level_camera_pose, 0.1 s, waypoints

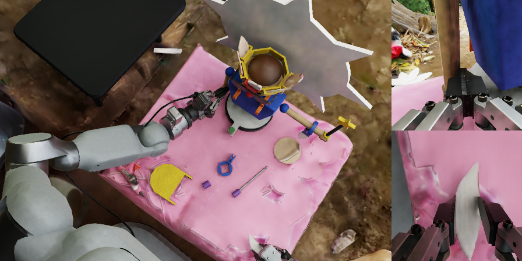R 180 1230 -26, -33 87 37, 74 0 67, 27. L 103 1212 461, 76 23 61, 62 -1 -78, 0. Camera 1275, 0 97 26, 100 0 0
R545807244467587537574500567027 L526803365576523561562499422000

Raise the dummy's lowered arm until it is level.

R545807244467587537574500567000 L522803369576525560562499422000
